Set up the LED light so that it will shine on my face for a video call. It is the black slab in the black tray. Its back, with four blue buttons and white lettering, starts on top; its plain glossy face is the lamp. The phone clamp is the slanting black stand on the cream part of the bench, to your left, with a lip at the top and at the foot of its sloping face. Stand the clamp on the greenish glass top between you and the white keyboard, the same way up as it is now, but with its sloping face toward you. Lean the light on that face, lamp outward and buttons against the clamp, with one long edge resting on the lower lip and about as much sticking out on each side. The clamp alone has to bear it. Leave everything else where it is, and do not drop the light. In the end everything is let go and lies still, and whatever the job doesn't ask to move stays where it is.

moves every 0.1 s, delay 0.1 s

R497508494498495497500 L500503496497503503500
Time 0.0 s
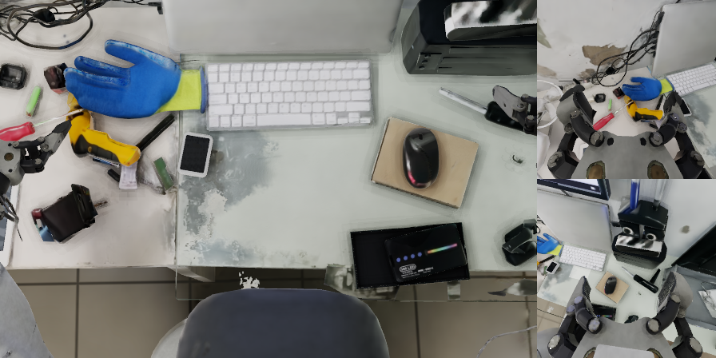C580 R584711320475555580596500529121e628717211 L415740318524529593597502475121e425765201

R494515488496490494500 L500507491493505506500
R491526479494484490500 L499511486489508510500
R488534473492480487500 L500514481486511513500
R487537471491478486493e502497487 L499516480485512515500e441477490
R486537471491477486494e504489486 L500517480484512515500e437470489
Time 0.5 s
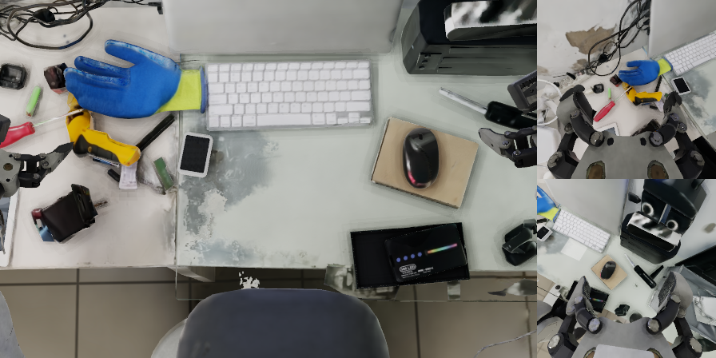C580 R580723311466567566583489554120e628720209 L415745312530548582591510460121e412761201

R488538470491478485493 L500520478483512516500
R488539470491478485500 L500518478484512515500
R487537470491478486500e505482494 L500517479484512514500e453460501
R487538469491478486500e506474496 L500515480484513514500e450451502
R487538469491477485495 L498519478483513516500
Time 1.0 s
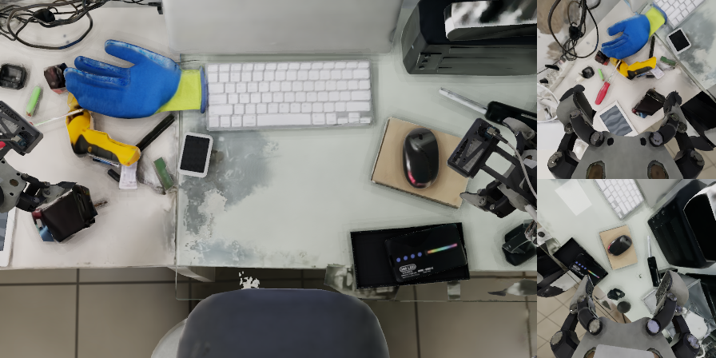C580 R573741296464584540550481584112e629713206 L416753301530576557576517438121e387745200

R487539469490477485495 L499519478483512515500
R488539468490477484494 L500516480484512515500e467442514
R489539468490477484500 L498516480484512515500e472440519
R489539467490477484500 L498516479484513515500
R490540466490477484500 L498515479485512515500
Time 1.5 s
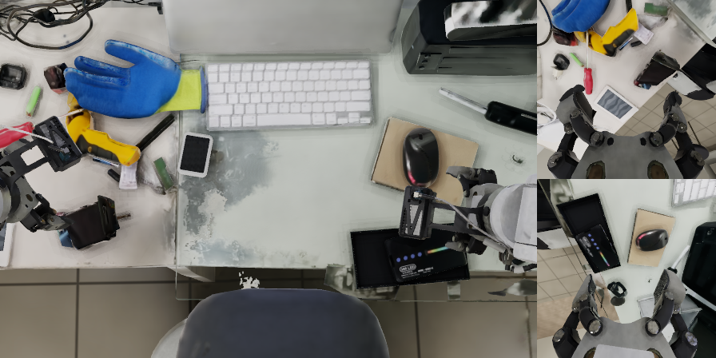C580 R567760281478596515507487599105e630693212 L416763289517595525556512418121e370718206

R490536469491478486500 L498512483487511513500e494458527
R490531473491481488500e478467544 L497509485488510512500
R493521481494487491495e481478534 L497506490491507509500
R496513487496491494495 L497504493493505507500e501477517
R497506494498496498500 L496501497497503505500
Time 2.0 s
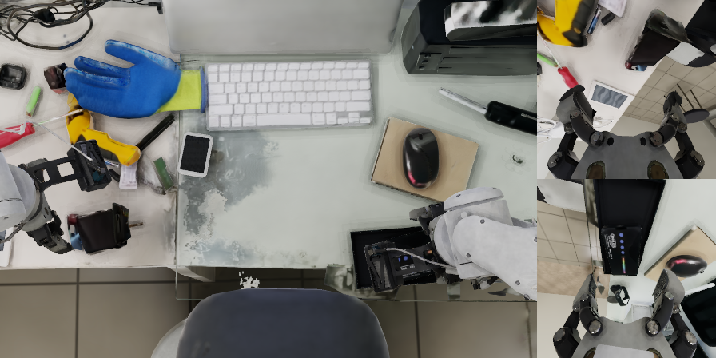C580 R563774269497600498475501597102e622675229 L417769281502600503540502409121e368702217

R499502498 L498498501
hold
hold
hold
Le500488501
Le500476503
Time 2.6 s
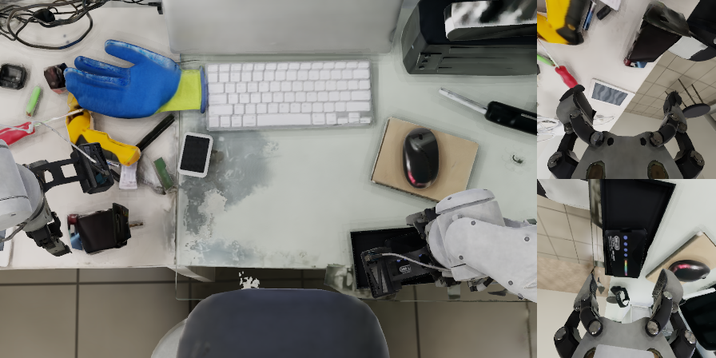C580 R562775268498600497473502596101e620675231 L416769280499600502539502408121e368698220

L498498501e501471503
L499497502e503467503
L501496503e505461504
L501496504e508453505
L500496504e511443506
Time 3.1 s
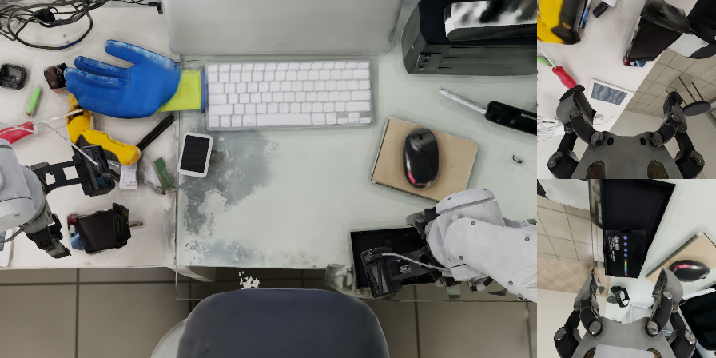C580 R562775268498600497473502596100e620675231 L416769280498600500537501407121e369690222

L497496503502498499500e515435507
L494495503502497499500e520427507
L490494503502496500500e525421507
L485494503502495500500e530415506
L481492503502494501500e535412505
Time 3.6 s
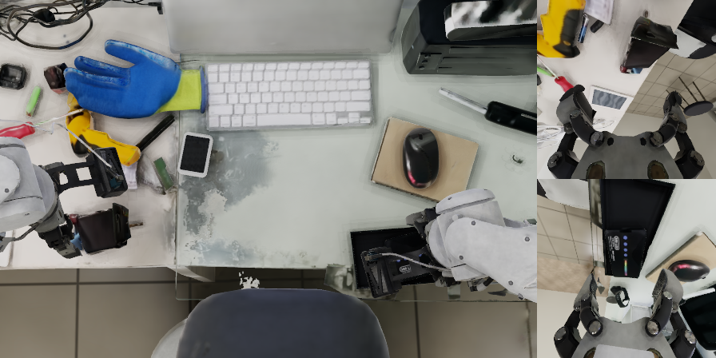C580 R562775268498600497473502596100e620675231 L421770280501600500534499406121e371681226

L476491504503493502500e540411504
L473490505503492502500e542414502
L470489506504491503500e536427497
L468488507504490503500e528442492
L469487507505490502500
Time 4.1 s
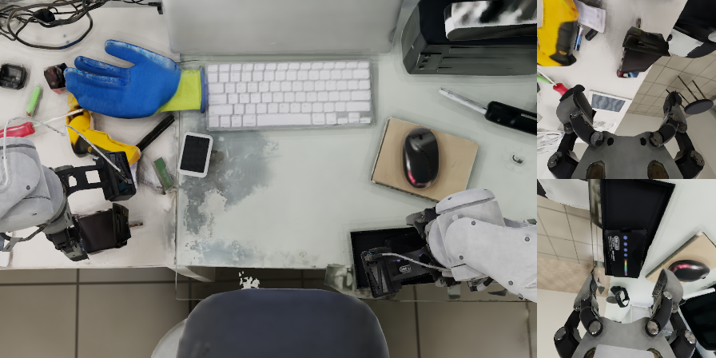C580 R562775268498600497473502596100e620675231 L423771279501600498532497405121e379665231

L474488507505492502500
L484491506504494500500e509480491
L489493505503495499500e510480494
L486492505503495500500
L487492505503495500500
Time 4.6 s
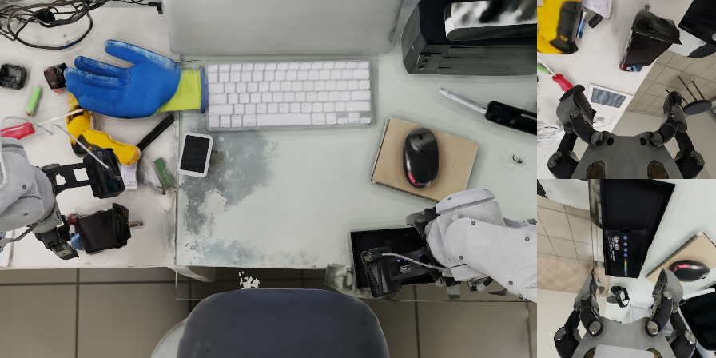C580 R562775268498600497473502596100e620675231 L419770279499600499535499406121e383657231

L487491506503495500500
L490493505503496500500
L492495503502497500500
L495497502
L497498501
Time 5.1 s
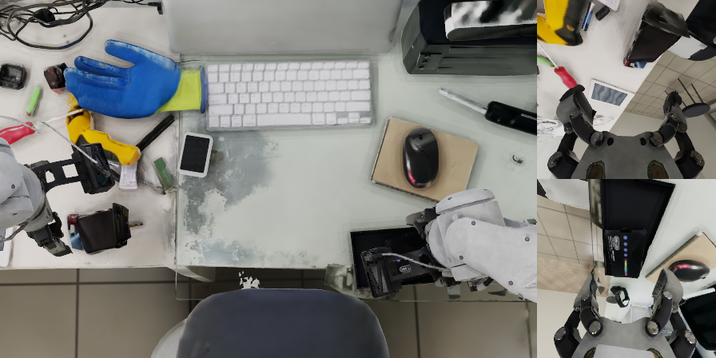C580 R562775268498600497473502596100e620675231 L416769280499600501539501408121e383656229

hold
hold
hold
hold
L504501497501503496500
L508502495502506492500
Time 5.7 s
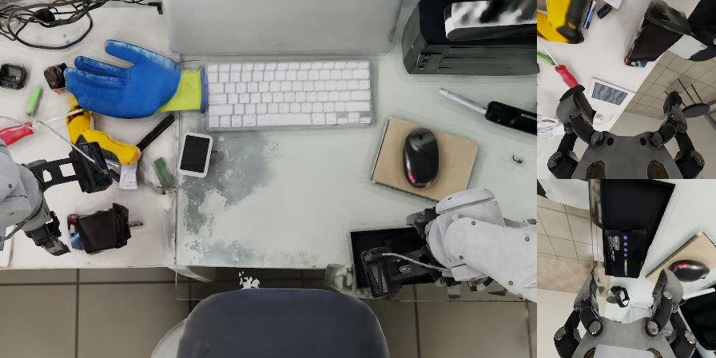C580 R562775268498600497473502596100e620675231 L416768280500600502538502408121e382656227

L513503490504509487492
L517503488505512483492
L517503487504511483490
L515502490504510485494
L511501494503507489495
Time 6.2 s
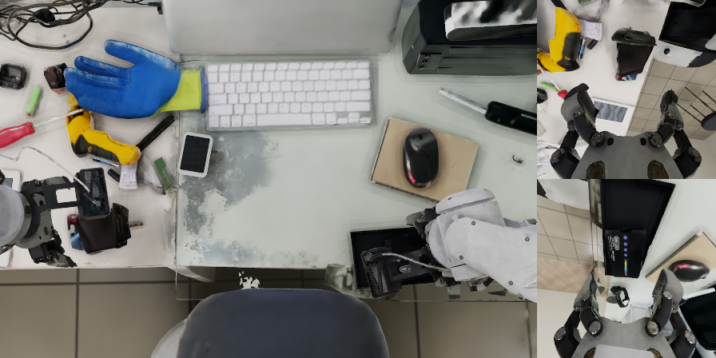C580 R562775268498600497473502596100e620675231 L423770275528596506518501402109e373667215

L507501496502503493500
L502500499501501497500
Le501497500
Le502496502
L498501500
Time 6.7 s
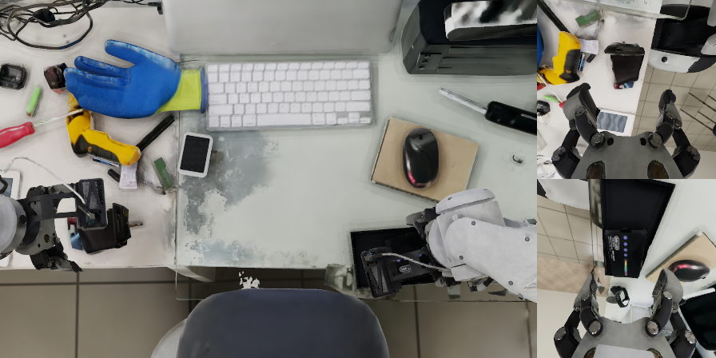C580 R562775268498600497473502596100e620675231 L426770274534594507516502401107e370672211

L499502500
hold
hold
hold
hold
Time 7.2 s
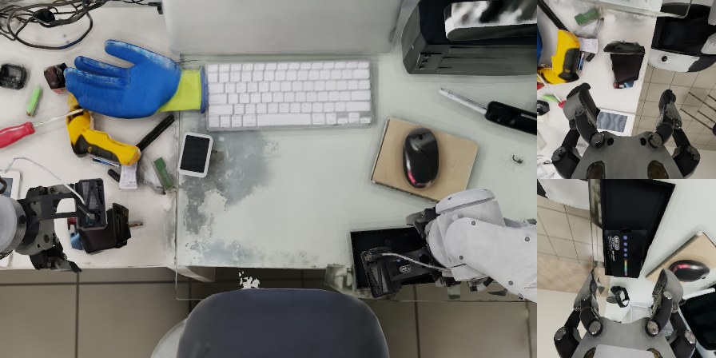C580 R562775268498600497473502596100e620675231 L425770274534594507516502401107e370672212

R499508498500500500494 L503512500500501500500
R499516497500501500494 L505525500
R499524495499501500492 L511539499499501500493
R500528495499501500495 L516547499499501500493
R500522496 L515540496498501499494
R500513497 L510530494
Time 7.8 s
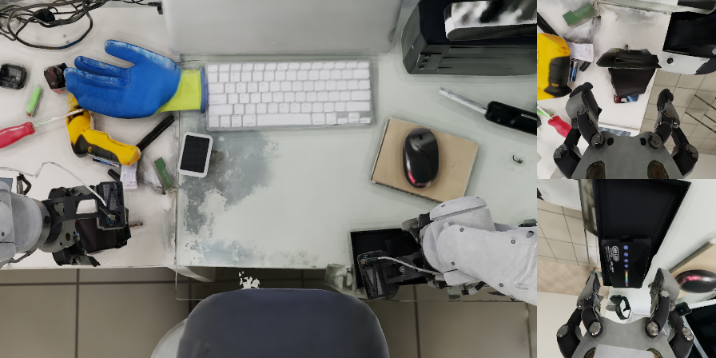C580 R562784267497600497474502596091e620678235 L430785276534594508515503401101e370677221

R500506500 L505516498
R500503501 L502508498
R500502501501500499460 L501503499500500500460
R500501501501500499460 L501501499500500500460
R500500500500500500460 L501500499500500500460
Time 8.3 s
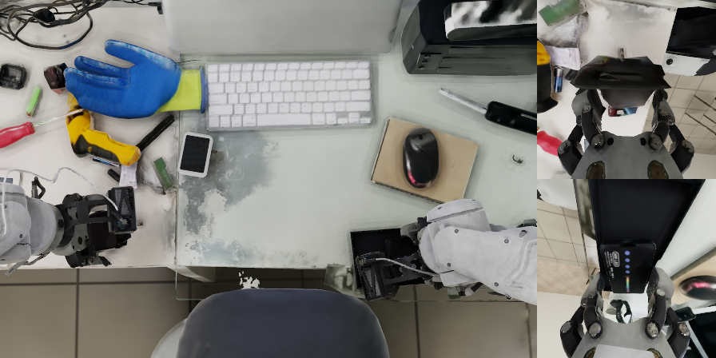C580 R562787267498600498474502597072e619679237 L431791275534594507514502401081e373678228

R500500499499500500460 L501500499500500500460
R500500499500500500460 L501500499500501500460
R500500499500500500460 L500500499500501500460
hold
hold
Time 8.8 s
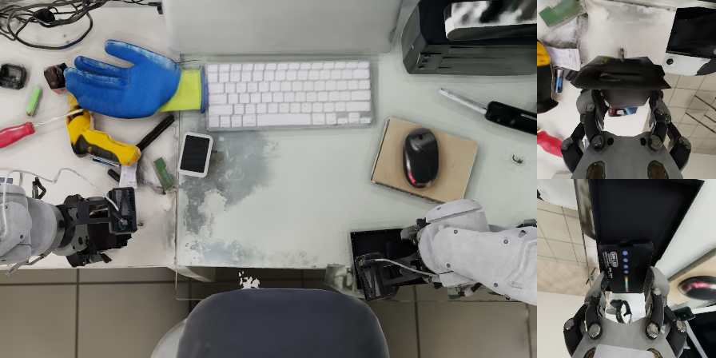C580 R562787267498600497474502596066e619679236 L432791275534594507514502401075e372677227

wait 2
R501494500 L500490500
R501488500 L500480500
R498476503 L511469504501493500490
R497468504500500502490 L520463505501487500490
R487463517500503509490 L531475505501481499490
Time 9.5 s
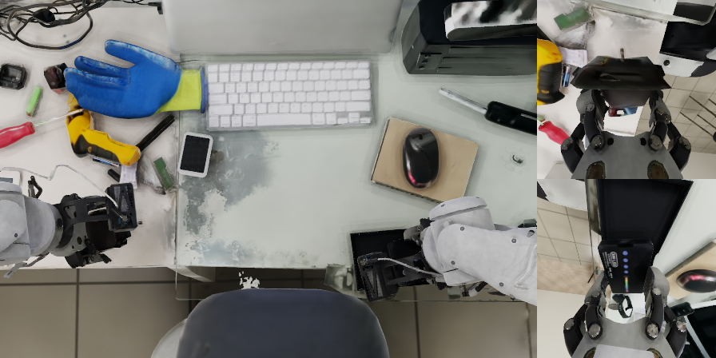C580 R562779266497600495474504597066e620677234 L435781275532594509523501403075e373675226

R477463529500506514490 L537491507501477499490
R473465537500508517490 L540500502500477500490
R471467537498509518490 L540501500500477500490
R473473534498510519490 L541501499499477500490
R476479529498509519490 L541501500499477500490
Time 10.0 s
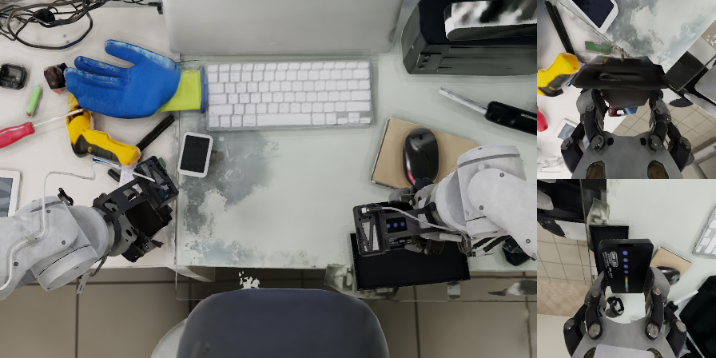C580 R549764279469595493486502599066e620674231 L452779278526594523561502421075e379672236

R479484522497509520490 L542501501500477500490
R480486521497509520490 L543501500500477499490
R481489518496509520490 L543501500500477499490
R481490517496509521490 L543501501500476499490
R482490516496509521490 L544501502500476499490
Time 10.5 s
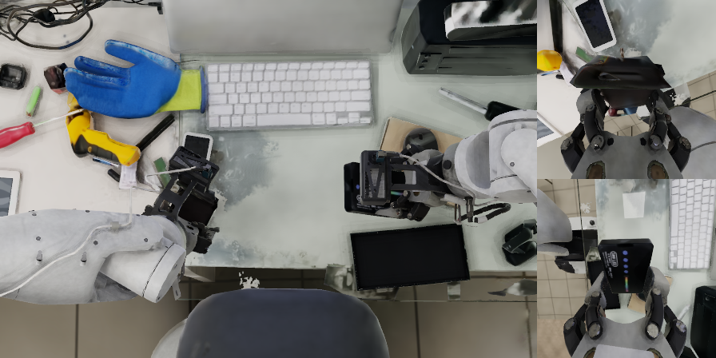C580 R537755290434575496502507600066e622680232 L473779280511594533593502462075e397677257

R482491516496509520490 L543500503500477500490
R482491516496510520490 L541498508502473501490e577481527
R482491516497510520490 L545498510503469502490e580490522
R484492514497508518490 L540505508503474502490e574494516
R487494512497507515490 L533512506502479502490e567496510
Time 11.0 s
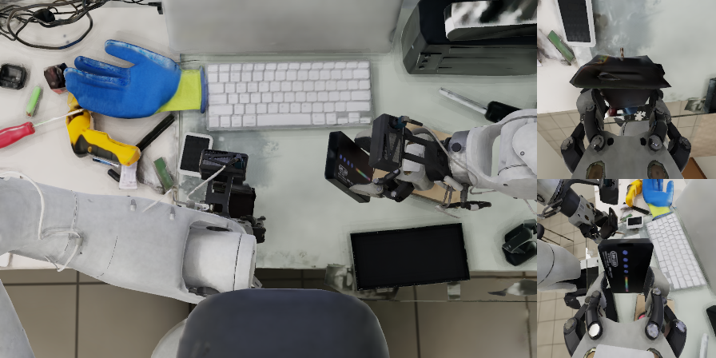C580 R529751297413549504513516598066e623687234 L488781281502594533600500493075e419676269

R491496509498505510490 L520512505502489501490e546494503
R493497505499503507490 L506508505
R496497503500501504490 L498503503
R498499501 Le506495499
R499498501 Le505495498
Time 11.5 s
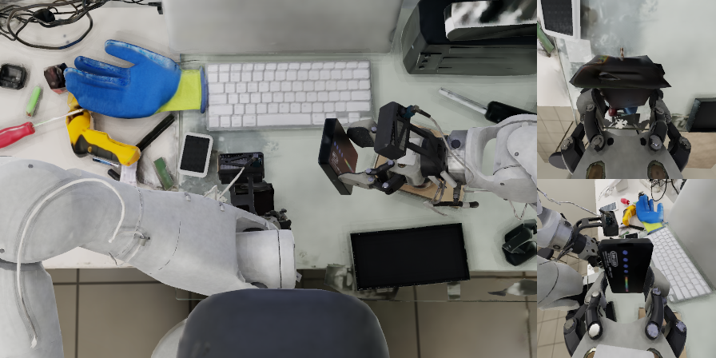C580 R526750300408537508517521596065e622690235 L495785282496594534600501507075e435674271

R499498500 L500499502
R499498500
R499498500
R499498501
hold
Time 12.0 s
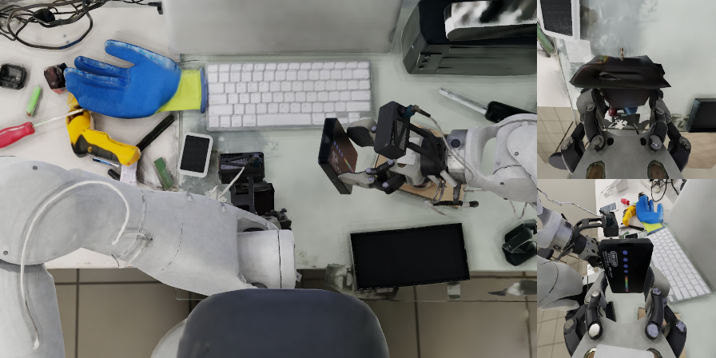C580 R526749300407537508517521596065e622690235 L495785282496594535600501507075e436673271

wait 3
L500502500
L500504500
L500507499e516490496
L500510499500501500490e521488496
L498506503
L499504502
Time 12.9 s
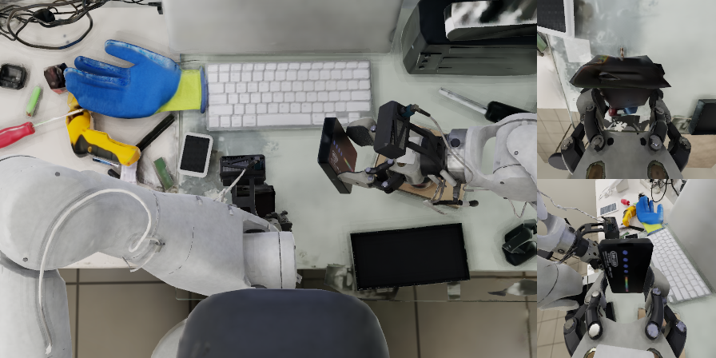C580 R525749301407537508517520596065e622690236 L495788282496594535600502506075e441670270

L500502500
L500502500e511492496
L500502500500500500528e511492496
L499501500501500501528
L499501500500500500524
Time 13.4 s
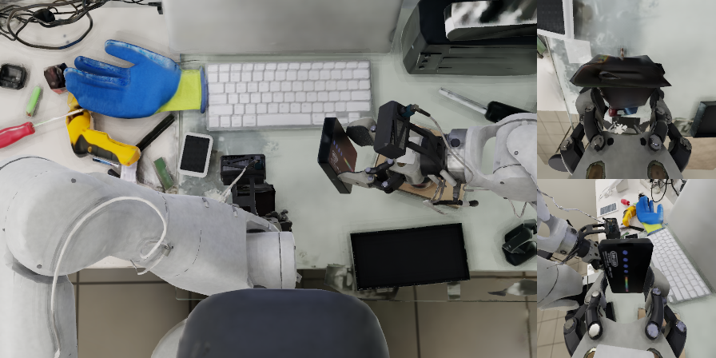C580 R525749301407537508517520596065e622690236 L495788282496594535600502506086e444668269

L500500500500500500506
hold
hold
hold
hold
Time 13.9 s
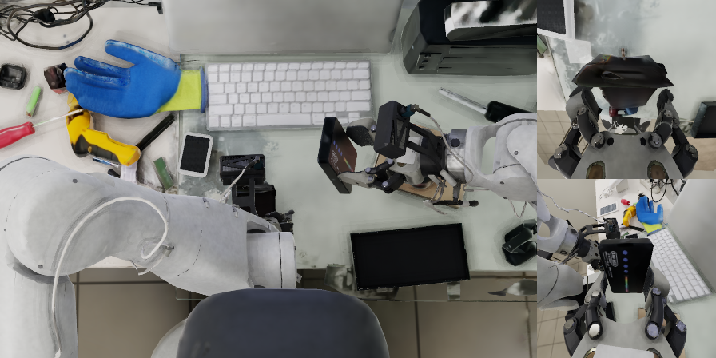C580 R525749301407537508517520596065e622690236 L495788282496594535600502506101e444667268

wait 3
L500487500
L500474500
L502454502
L502441502e491448470
L502439504503512500500e487445464
L500442507506523502500
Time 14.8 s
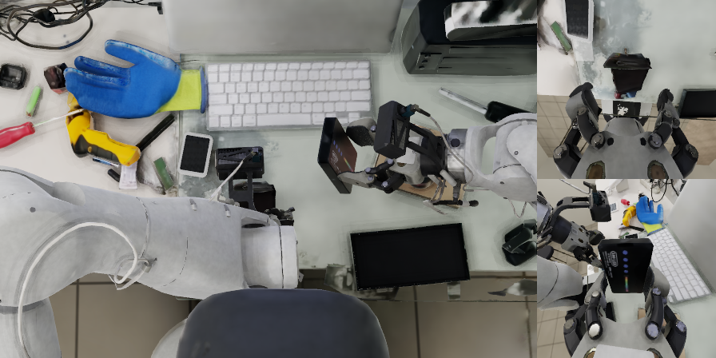C580 R525749301407537508517520596065e622690236 L495770282496594534600503503101e439654261

L497457505505530503490
L498468504505534502490e479471468
L496474502505536503488e486470464
L492474506507536506493
L494477506507534506491
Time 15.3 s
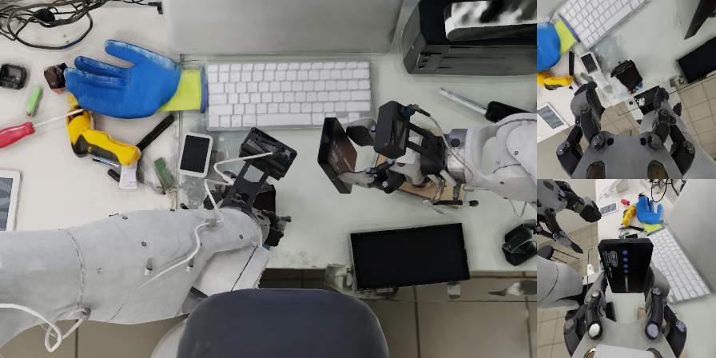C580 R525749301407537508517520596065e622690236 L495752283515591539584509446088e429638245

L496479506508534506494
L498481507510534507492
L500483508511534507495
L502485508512534508493
L503485509513534508495
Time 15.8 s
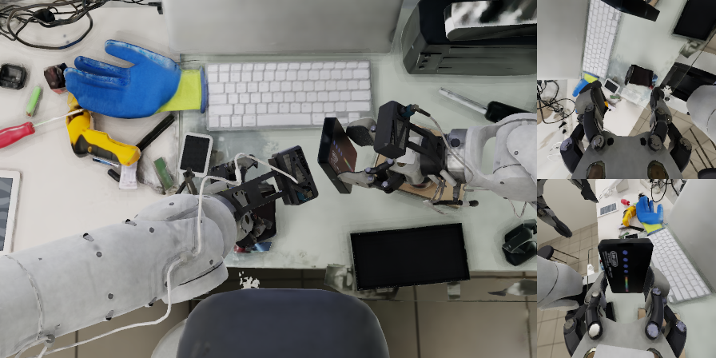C580 R525749301407537508517520596065e622690236 L495743285530587539531529410077e425632235

L505486510515537509492
L505486512516539510495
L506489512517540511493
L507490512518539512495
L508494511518538514494
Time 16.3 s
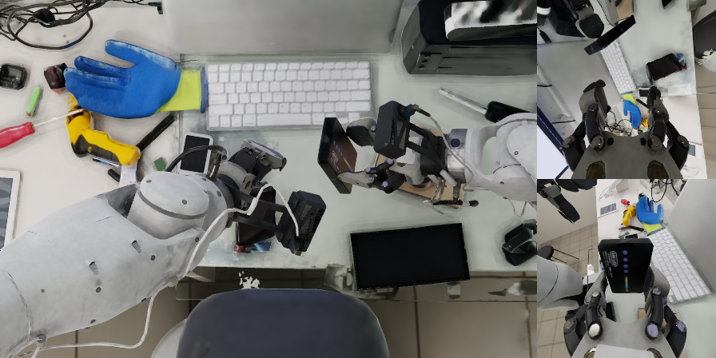C580 R525749301407537508517520596065e622690236 L498736290542583537459553426066e425630231

L509495512519538515500e505502506
L511496512519538515495e507503508
L515497510519539515500
L525494507516533513500
L534490504513526510500
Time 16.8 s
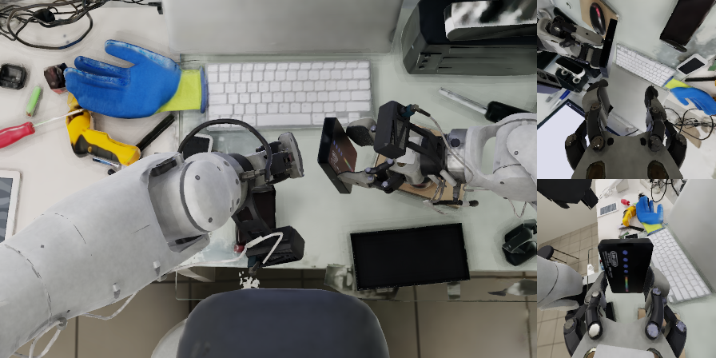C580 R525749301407537508517520596065e622690236 L503734296544583535413549493059e430630233

L537498505508514505500
L533509506502504501500
L523519506
L516522508
L509517505
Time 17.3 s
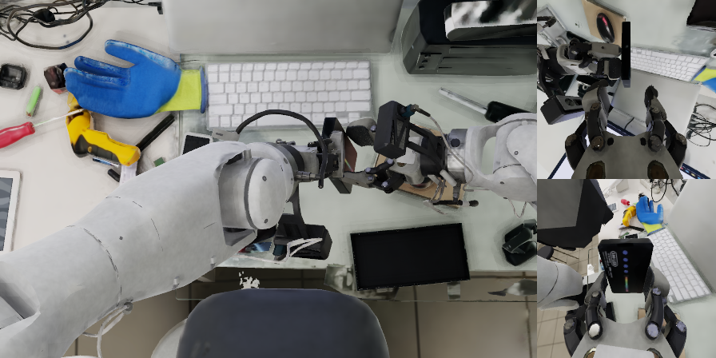C580 R525749301407537508517520596065e622690236 L517737300544583534410542513059e442633238

L506511503
L503505503
L501502501
hold
hold
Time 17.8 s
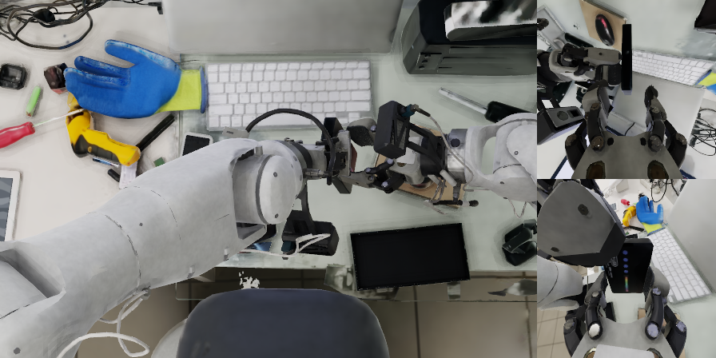C580 R525749301407537508517520596065e622690236 L519740301544583534410542513059e445635241

L501502502500500500482
L502503502500500500482
L502503501500500500460
L501501501500500500460
L500500501500500500470
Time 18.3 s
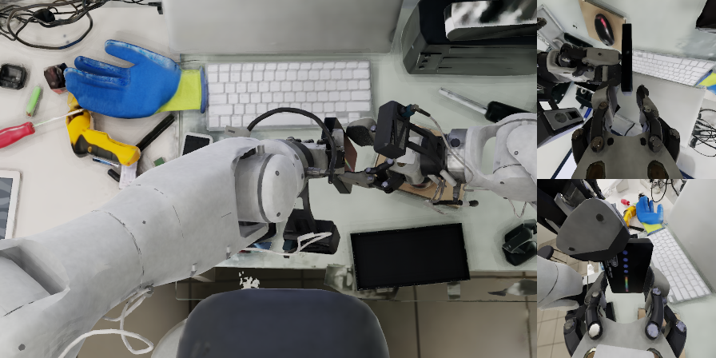C580 R525749301407537508517520596065e622690236 L520741301544583534410542512024e446635242

L500500500500500500484
L500500500500500500484
L500500500500500500484
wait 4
R500500500500500500536
R500500500500500500536
R505498499500500500530
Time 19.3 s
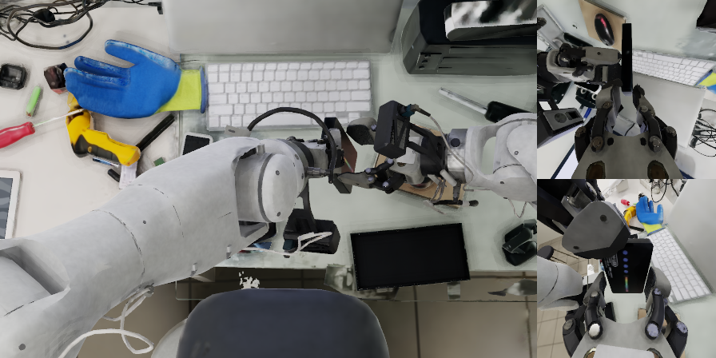C580 R525749301407537508517520596089e623690234 L520741301544583534410542512018e446635242

R510496498499500499511
R524491498500502499500 L498501499497496499490
R536486497500503500500 L496502498493492499490
R544485496500511500500 L494502496488487498490
R546485496501519500500 L493501494485484497490
